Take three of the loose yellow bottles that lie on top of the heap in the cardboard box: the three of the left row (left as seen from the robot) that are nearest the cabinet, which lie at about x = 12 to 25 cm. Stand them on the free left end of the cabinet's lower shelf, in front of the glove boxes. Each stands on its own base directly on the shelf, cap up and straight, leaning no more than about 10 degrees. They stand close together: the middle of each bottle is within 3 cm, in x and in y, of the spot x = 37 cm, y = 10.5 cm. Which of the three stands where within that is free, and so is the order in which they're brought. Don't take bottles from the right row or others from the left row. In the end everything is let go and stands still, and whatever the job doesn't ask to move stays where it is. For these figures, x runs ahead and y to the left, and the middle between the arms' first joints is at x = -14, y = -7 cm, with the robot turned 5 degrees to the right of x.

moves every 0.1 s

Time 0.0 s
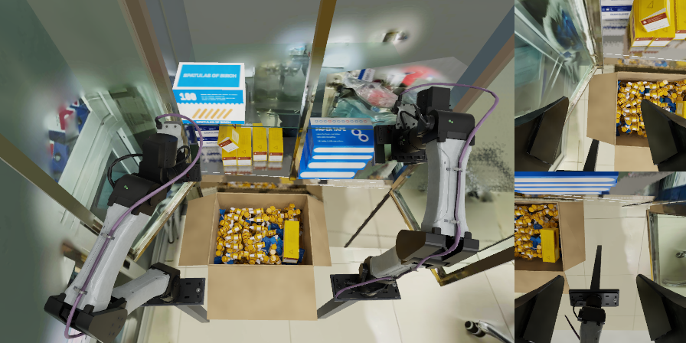C556 R598660367496588547600503504087 L448660363498556583600502502087

R492505498501496499500
R485509497501492499500
R473514494503486498495
R466512492506481496495
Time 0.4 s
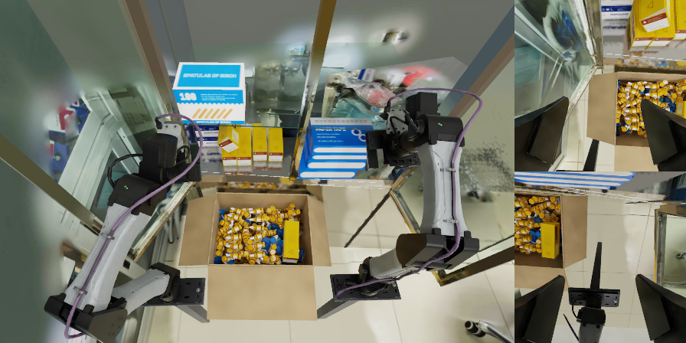C556 R593666366492590544599503512084 L448660363498556583600502502087

R462512491508478496493
R463512492509477495500
R465514495509477496494
R465515496509477496500
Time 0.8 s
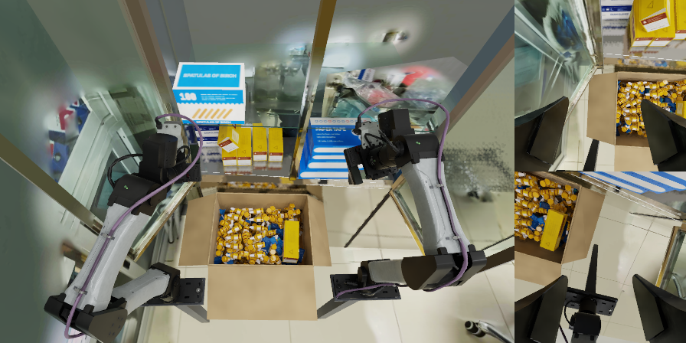C556 R579673361483588544593500536077 L448660363498556583600502502087

R464514497509477496495
R463514497510477496500
R464514497510477496494
R465514497510477496500
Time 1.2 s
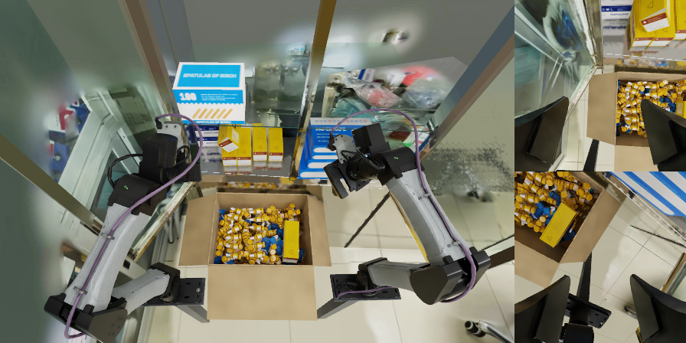C556 R567680358475587542581495558071 L448660363498556583600502502087

R465513498510478496494
R463514498510478497500
R463514499510478497495
R463514500509479497500
